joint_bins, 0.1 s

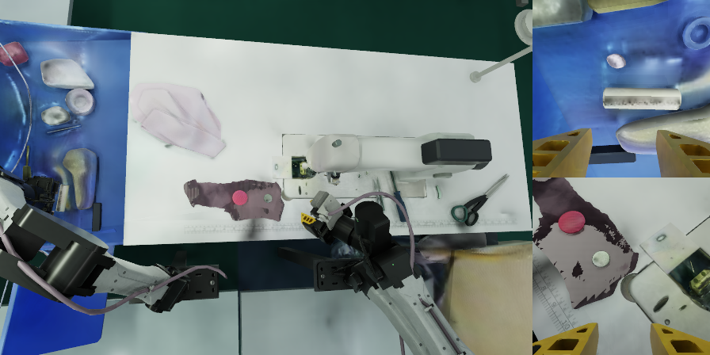R joints 23 35 14 -26 -19 -20, 171 -97 81, 45 55 -70, 77 -63 0, 33. L joints 56 123 76 -46 1 -26, 204 528 -25, -2 -5 -100, 99 -14 -2, 40. Camera 147 197 936, 12 -21 -97, -2 -98 21

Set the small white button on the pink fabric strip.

128 128 128 128 128 128 89 129 130 129 130 129 128 107
